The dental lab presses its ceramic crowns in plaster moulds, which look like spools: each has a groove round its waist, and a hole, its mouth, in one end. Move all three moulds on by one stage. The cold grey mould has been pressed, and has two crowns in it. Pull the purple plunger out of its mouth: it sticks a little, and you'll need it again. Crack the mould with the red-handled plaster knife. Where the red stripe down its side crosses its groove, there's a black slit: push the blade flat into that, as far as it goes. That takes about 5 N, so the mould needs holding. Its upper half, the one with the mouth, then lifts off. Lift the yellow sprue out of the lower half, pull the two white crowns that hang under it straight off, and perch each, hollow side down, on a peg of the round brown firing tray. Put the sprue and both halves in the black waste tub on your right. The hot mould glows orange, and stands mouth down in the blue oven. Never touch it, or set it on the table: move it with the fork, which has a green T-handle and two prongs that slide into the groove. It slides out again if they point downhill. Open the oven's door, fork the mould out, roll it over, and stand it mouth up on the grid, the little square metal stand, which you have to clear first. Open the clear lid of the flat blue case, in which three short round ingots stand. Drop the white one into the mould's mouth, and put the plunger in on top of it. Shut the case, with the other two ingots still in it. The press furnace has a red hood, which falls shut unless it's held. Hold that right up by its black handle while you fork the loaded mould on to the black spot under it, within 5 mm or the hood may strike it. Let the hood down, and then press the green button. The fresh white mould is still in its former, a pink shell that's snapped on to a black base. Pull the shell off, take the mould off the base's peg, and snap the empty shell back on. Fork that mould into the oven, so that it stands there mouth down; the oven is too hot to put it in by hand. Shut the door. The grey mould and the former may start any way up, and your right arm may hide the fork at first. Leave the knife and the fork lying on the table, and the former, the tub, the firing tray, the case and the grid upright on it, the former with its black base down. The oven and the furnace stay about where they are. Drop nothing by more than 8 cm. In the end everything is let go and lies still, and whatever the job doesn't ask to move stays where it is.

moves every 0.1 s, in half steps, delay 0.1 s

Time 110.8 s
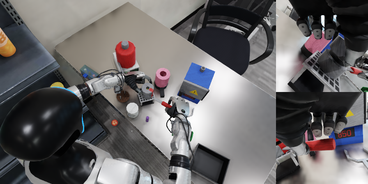C563 R533679321440572535456507410017e529650242 L510674340563550440572492569047e433650312

R507480508
R507480508
R509482508
R506486505
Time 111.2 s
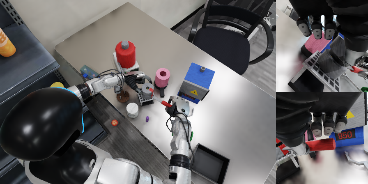C563 R534677322441572536456509411016e529650242 L510674340563550440572492569047e433650312

R503492503
R502496501
hold
hold
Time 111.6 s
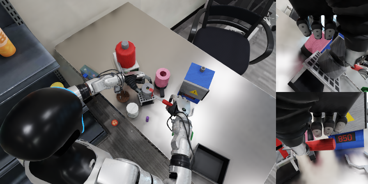C563 R534676322441572537456510411016e529650242 L510674340563550440572492569047e433650312

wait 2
R497500503495500506490
R494498506493500511490
R490498507495500510490
R489504505497500505490
R489508504
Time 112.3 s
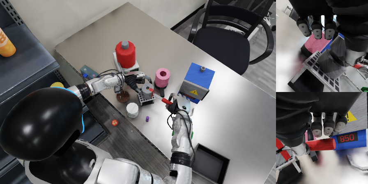C563 R533675323439570536455506411016e529650244 L510674340563550440572492569047e433650312

R485510505
R485508505
R489506505
R491500505
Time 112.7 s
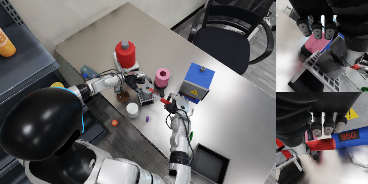C563 R532676324438570535455505411016e529651244 L510674340563550440572492569047e433650312

R491496505
R490494503
R490494503
R490498503 L501498498500502500490
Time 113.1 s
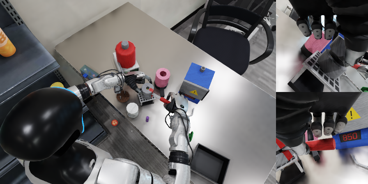C563 R531675324438570535455506411016e529651244 L510674340563550440572492569047e433650312

R492502502 L505498494499504498490
R487502506 L506496492
R481502508502496501490 L505494494499504498490
R483500505 L505494494
